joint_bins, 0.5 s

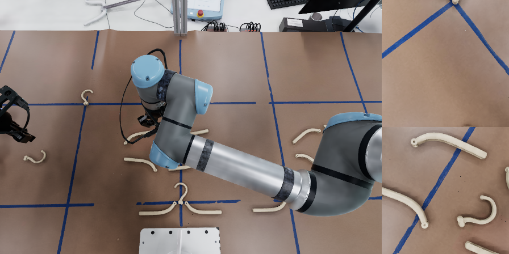R joints 30 -28 70 -92 111 -143, 481 61 92, 0 0 -100, -51 86 0, 39. L joints -53 -88 -106 -109 -125 -10, 439 522 98, 0 0 -100, -61 -79 0, 39. Camera 190 -22 798, 36 -3 -93, -3 -100 2

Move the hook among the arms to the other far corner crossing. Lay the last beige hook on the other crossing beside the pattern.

124 125 126 134 124 190 113 135 138 133 109 132 166 112
